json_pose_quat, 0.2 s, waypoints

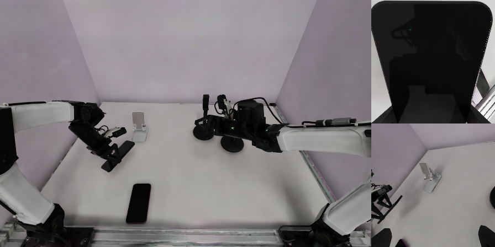R 337 -65 217, 58 74 -33, 53 -65 -54, 94. L 259 290 99, -7 -45 -89, -55 -73 41, 72. Camera -175 8 661, 75 0 -66, 1 -100 1
{"right": {"position": [0.337, -0.065, 0.217], "rotation": [0.398, -0.806, -0.121, -0.421], "gripper": 0.094}, "left": {"position": [0.259, 0.290, 0.099], "rotation": [0.234, 0.929, -0.285, 0.034], "gripper": 0.072}}

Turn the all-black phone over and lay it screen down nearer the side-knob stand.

{"right": {"position": [0.327, -0.062, 0.226], "rotation": [0.462, -0.784, -0.137, -0.391]}, "left": {"position": [0.257, 0.243, 0.131], "rotation": [0.334, 0.897, -0.278, 0.082], "gripper": 0.058}}
